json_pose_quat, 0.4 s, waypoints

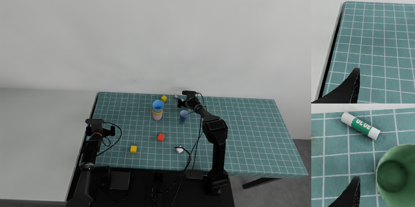R 517 -189 88, 53 -3 -85, -4 -100 1, 99. L 231 325 218, 76 6 -65, 8 -100 0, 99. Camera -184 27 1086, 57 1 -82, 6 -100 3
{"right": {"position": [0.517, -0.189, 0.088], "rotation": [0.009, 0.961, -0.018, 0.274], "gripper": 0.099}, "left": {"position": [0.231, 0.325, 0.218], "rotation": [0.018, -0.907, -0.038, -0.418], "gripper": 0.099}}

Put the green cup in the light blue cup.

{"right": {"position": [0.529, -0.193, 0.082], "rotation": [0.010, 0.958, -0.018, 0.287], "gripper": 0.100}, "left": {"rotation": [0.018, -0.907, -0.038, -0.419], "gripper": 0.100}}
